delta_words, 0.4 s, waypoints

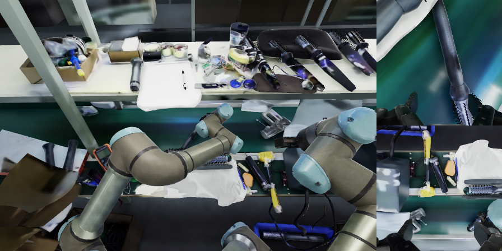R 355 570 407, 2 88 47, -100 1 3, 88. L 88 918 777, -25 90 37, -58 -44 69, 75. Camera 997, -2 74 67, 100 2 0

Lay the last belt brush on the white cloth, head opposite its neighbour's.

L left 5 down 22 away 73 tipaway 2 ccw 13 tipright 2 open 1
